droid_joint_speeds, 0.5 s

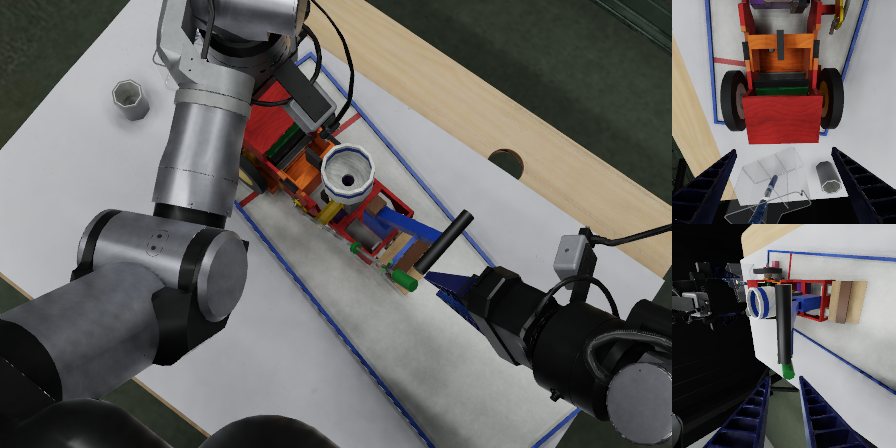R joints -53 -52 63 -94 -109 38 -60, 354 16 217, 8 78 -62, -6 -62 -79, 31. L joints -50 3 44 -68 -21 99 -149, 429 326 131, 0 -1 -100, -99 10 0, 96. Camera 146 -2 1197, 19 14 -97, 59 -81 0

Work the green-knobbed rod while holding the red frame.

[0.14, 0.00, -0.05, -0.04, -0.06, -0.05, -0.14, 0.70, -0.05, -0.04, 0.11, 0.00, -0.10, -0.03, 0.06, 0.06]
